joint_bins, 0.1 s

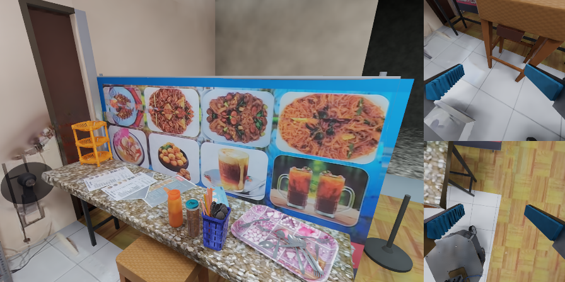R joints 159 -3 21 109 -106 75 46, 405 -611 155, 33 -12 -94, -36 -93 -1, 92. L joints -81 -95 98 -77 28 22 -25, 579 421 -158, 75 1 -66, -1 -100 -3, 91. Torso joints 556. Base. Head 0 19. Camera 134 0 722, 95 0 -32, 0 -100 -1

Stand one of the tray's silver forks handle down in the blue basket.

128 128 128 128 128 128 128 253 128 128 128 128 128 128 128 254 128 132 129 129 128 128
